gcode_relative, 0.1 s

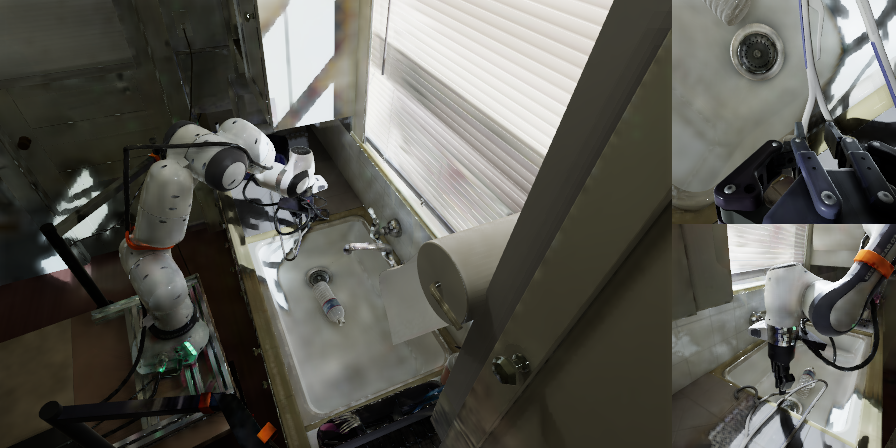R 519 261 33, -2 1 -100, -71 71 2, 29. Camera 132 -757 1091, 33 64 -70, 89 -46 0

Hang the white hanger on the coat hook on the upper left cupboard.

G91 G1 X0.0 Y0.0 Z0.0 A0.0 B0.0 C0.0 S29.2
